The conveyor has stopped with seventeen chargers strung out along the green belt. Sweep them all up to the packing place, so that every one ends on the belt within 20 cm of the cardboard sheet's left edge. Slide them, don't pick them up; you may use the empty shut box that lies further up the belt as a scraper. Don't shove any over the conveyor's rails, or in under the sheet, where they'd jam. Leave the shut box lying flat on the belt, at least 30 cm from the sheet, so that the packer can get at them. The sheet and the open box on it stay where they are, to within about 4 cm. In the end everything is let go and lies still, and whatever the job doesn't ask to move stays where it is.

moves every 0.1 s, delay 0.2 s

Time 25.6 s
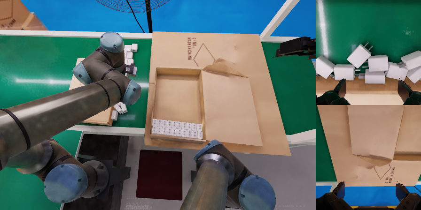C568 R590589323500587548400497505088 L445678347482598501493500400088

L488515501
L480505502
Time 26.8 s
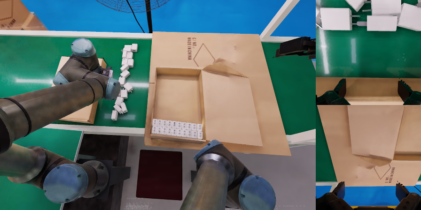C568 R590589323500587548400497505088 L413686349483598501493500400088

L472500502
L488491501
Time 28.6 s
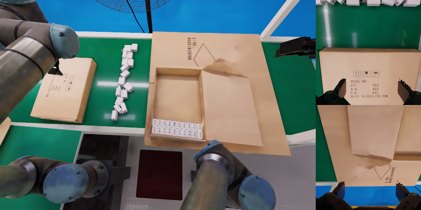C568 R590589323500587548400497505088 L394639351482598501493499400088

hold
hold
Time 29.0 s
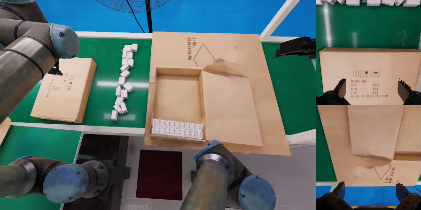C568 R590589323500587548400497505088 L394638351482598501493500400088

hold
hold
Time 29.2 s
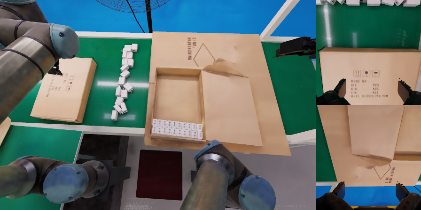C568 R590589323500587548400497505088 L394638351482598501493500400088

hold
hold
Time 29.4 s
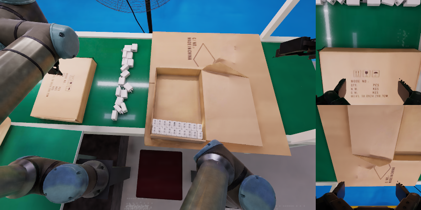C568 R590589323500587548400497505088 L394638351482598501493500400088

done
